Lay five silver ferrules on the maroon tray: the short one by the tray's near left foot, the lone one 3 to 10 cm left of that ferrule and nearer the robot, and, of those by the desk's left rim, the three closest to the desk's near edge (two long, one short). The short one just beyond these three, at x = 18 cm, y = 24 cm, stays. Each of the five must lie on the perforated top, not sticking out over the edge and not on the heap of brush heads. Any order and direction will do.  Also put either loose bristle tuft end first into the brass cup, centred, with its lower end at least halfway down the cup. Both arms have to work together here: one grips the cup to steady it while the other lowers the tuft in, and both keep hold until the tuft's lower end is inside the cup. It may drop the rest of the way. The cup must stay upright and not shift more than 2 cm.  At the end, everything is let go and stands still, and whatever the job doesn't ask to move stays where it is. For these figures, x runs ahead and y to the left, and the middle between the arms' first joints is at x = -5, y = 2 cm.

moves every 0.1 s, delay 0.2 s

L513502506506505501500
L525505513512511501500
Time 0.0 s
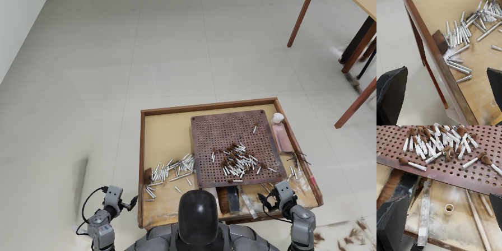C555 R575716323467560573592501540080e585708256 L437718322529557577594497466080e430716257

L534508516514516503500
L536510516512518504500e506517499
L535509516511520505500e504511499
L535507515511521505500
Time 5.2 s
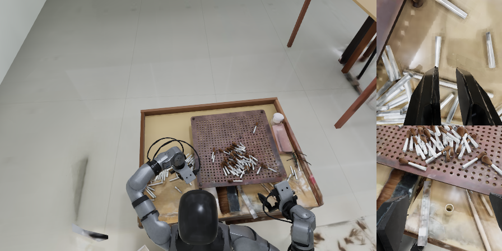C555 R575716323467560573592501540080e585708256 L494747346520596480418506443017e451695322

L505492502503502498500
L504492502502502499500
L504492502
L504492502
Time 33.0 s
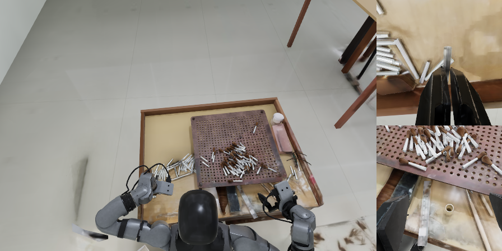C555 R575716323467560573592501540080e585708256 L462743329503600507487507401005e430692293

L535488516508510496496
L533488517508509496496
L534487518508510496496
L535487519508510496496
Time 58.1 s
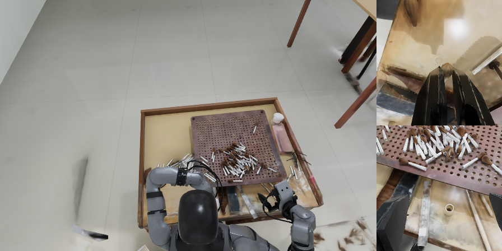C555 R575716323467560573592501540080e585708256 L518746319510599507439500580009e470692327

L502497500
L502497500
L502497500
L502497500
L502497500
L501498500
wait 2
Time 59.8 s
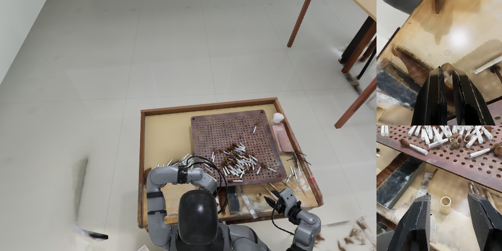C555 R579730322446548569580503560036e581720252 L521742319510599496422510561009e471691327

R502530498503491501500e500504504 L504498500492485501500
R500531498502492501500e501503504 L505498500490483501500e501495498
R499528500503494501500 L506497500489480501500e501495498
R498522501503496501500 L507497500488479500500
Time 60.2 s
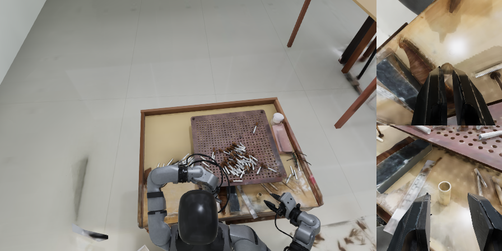C555 R581740321439545565574502568036e580724255 L523741318510599489414514548009e471691327

R497513499501497499500 L508497500488478499500
R497505499e504491499 L509497500488478499500
R497499500e505487497 L509498501487479499500
R497496502 L509498501487479498500
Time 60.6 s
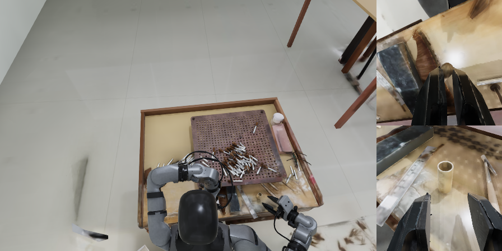C555 R581748321436544563571502571036e580725256 L526739318516596477404521521009e471690326

R498495503 L509498501488479498500
R498496501 L510498501488479498500
R498496501 L510499500488479497500
R498496501e504490499 L510499501488479497500
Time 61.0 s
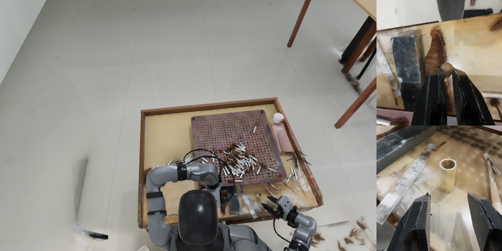C555 R581748321436543563571502571036e581723255 L530737318525591468403525494009e470690326

R498496501e505489499 L511499501488480496500
R498496502 L512499500488480496500e495510502
R498496503 L512498501488480495500
R498496502 L514495501489480494500
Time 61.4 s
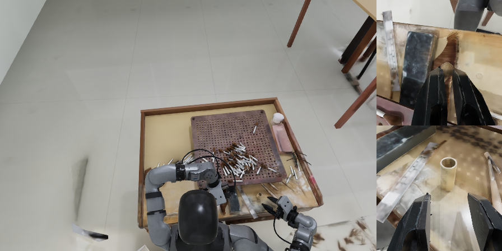C555 R581748321436544563571501571036e582721255 L533737318537585463409525467009e469692327

R498495502 L515495501490480493500
R498495501 L515496500490481493500
R498495501e503491500 L514497501490481493500
R498495501e504490500 L514496501490481492500
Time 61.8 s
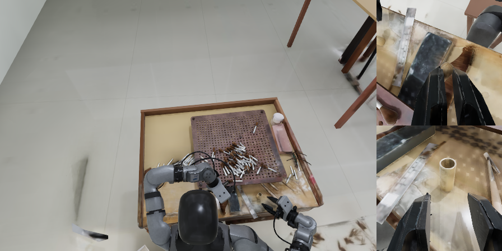C555 R581748321436544563571502571036e582720255 L538736318552577463422526443009e467695327

R498496502 L515496501490481492500
R498496502 L515496501490481492500
R499496502 L516497501491481491500e498518502
R499496502 L516497500491481491500e499521502
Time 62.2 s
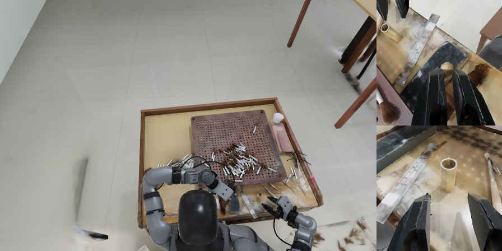C555 R581748321436544563571502571036e583718255 L543736319567567468441523423009e465699328

R498496502 L516496500492482491500
R498496502 L517495501493482490500
R498495502 L517497501493482490500
R498495502e503492501 L517497500493482490500
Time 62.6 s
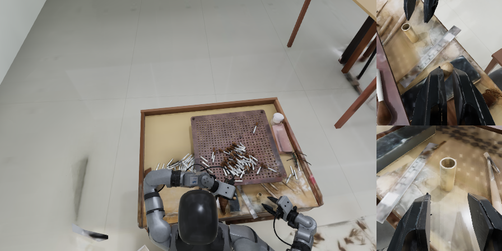C555 R581748321436544563571502571036e583718255 L548736320580556479464518409009e465705328

R498495502e503492501 L516496500493482489500
R498496501 L516496501493482489500
R499496502 L517496501493482488500
R499497501 L518495501494482488500
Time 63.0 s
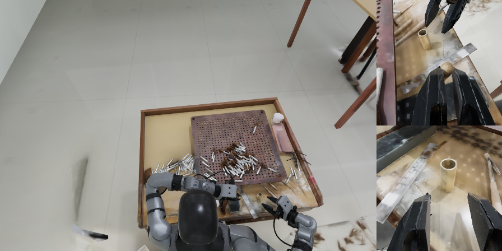C555 R581748321436544563570501571036e583717255 L553737321589545495488512401009e467713328

R499497501 L517495501494482488500
R498496502 L517495502495482488500e516533490
R499496502 L516496501496483488500e517532488
R499496502 L514495503498485489500
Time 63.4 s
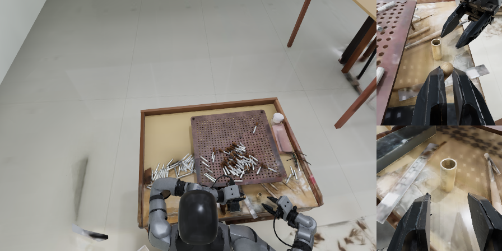C555 R581748321436544563570501571036e583717255 L559737321593534512512502401009e471722326

R498496501 L511495504499487491500
R498496501e502494501 L506498500500493495500
R498496502e502493501 L505500498500495496500
R498496502 L506500498500495496500
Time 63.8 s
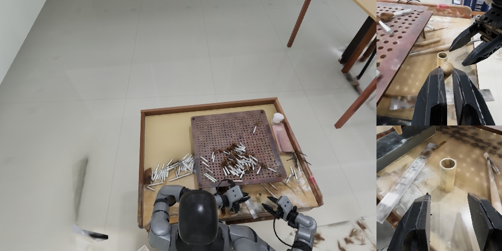C555 R581748321436544563571501571036e584716255 L563736323593525526528496404009e476731322

R499496502 L508500497499494495500
R499496501 L508500496499493494500
R499496501 L507500496499494494500
R499496501 L505499496500497496500
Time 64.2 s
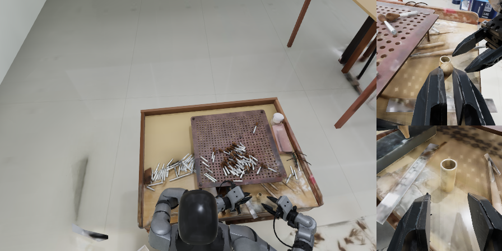C555 R580748321436544563570501571036e584715255 L565737324592521534536492407009e478733320

R499496502 L503498496
R499496502 L502498494
R499496502 L502498493
R499496502 L502498493
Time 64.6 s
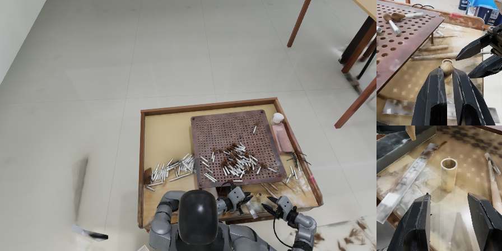C555 R581748321436544563570501571036e584715255 L566737325591519538540491409009e480735319

R499496502 L502498493
R499497501 L502498493
R499497501 L502498493
R499498501 L502498492
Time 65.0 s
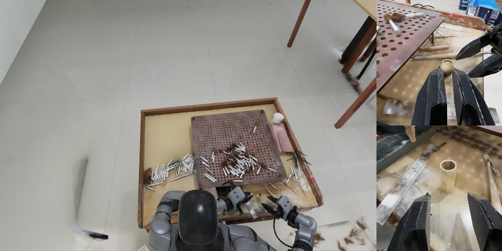C555 R580748321436543563570501571036e584715255 L566737325591520538540491409009e480735319

L501499494
L501499495
L501499496
L500499497
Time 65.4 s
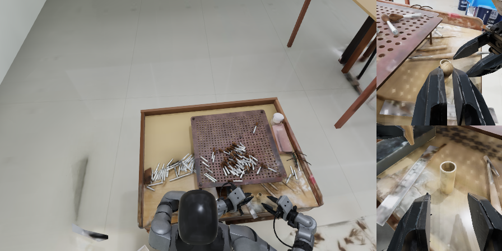C555 R580748321436543563570501571036e584715255 L566737324591519537539491408009e480735319

L500499497
L500499497
L500499497
L500499497
L500499497
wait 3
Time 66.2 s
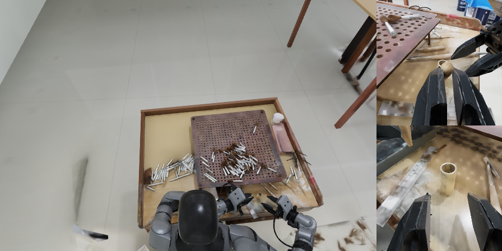C555 R580747321435543563570501571036e584715256 L566736323591518537539491408009e481735319

hold
R495504505 L509501502
R492507509 L516501505
R489509509 L518501508
R491510507 L514501509
R492508506 L511500509
